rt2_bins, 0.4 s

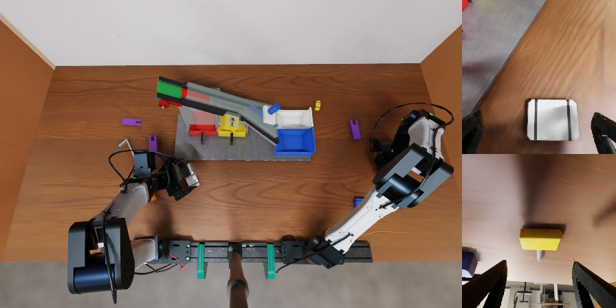R 257 -544 46, -48 -13 -87, 24 -97 1, 58. L 256 171 42, 33 -58 -75, -89 -45 -5, 95. Camera 49 9 891, 32 1 -95, 0 -100 -1

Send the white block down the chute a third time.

0 128 128 128 128 128 128 97 129 126 120 127 128 128 1
